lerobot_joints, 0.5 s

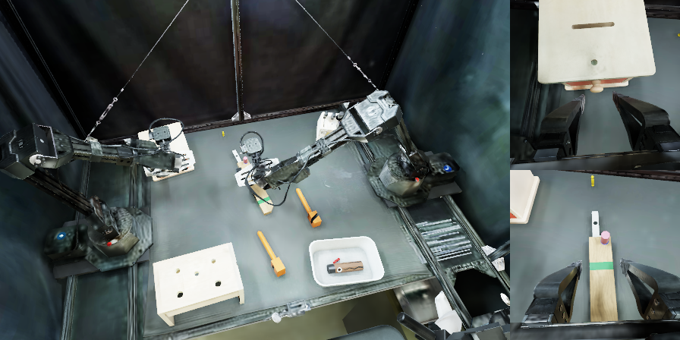R joints 1 33 1 -60 61 114, 147 28 48, 75 17 -64, 21 -98 -1, 57. L joints 16 -15 53 48 56 -112, 187 286 81, 62 9 -78, 13 -99 -1, 42. Camera -510 150 905, 60 -13 -79, -22 -97 -1
{"right_j1.pos": 0.9, "right_j2.pos": 33.3, "right_j3.pos": 1.2, "right_j4.pos": -59.6, "right_j5.pos": 60.6, "right_j6.pos": 113.9, "right_grip.pos": 96, "left_j1.pos": 16.2, "left_j2.pos": -14.7, "left_j3.pos": 53.2, "left_j4.pos": 48.4, "left_j5.pos": 55.5, "left_j6.pos": -111.8, "left_grip.pos": 70}

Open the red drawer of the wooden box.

{"right_j1.pos": -0.6, "right_j2.pos": 37.1, "right_j3.pos": 0.8, "right_j4.pos": -61.3, "right_j5.pos": 58.3, "right_j6.pos": 116.5, "right_grip.pos": 97, "left_j1.pos": 20.8, "left_j2.pos": -9.1, "left_j3.pos": 54.4, "left_j4.pos": 53.9, "left_j5.pos": 49.8, "left_j6.pos": -116.4, "left_grip.pos": 69}
